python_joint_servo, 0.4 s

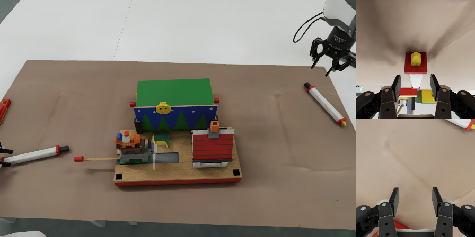R joints -1 13 -9 -88 3 100 36, 626 -495 263, 0 0 -100, -71 -70 1, 51. L joints 13 13 37 -130 -43 101 -27, 344 639 37, 21 -69 -69, 96 29 -1, 53. Camera -2 -10 827, 57 2 -82, 4 -100 0
right.servo_j([-0.024, 0.220, -0.162, -1.532, 0.047, 1.753, 0.635])
right.gripper.move(0.051)
left.servo_j([0.226, 0.230, 0.653, -2.278, -0.757, 1.760, -0.463])
left.gripper.move(0.053)

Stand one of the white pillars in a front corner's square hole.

left.servo_j([0.209, 0.227, 0.641, -2.310, -0.773, 1.815, -0.455])
left.gripper.move(0.052)
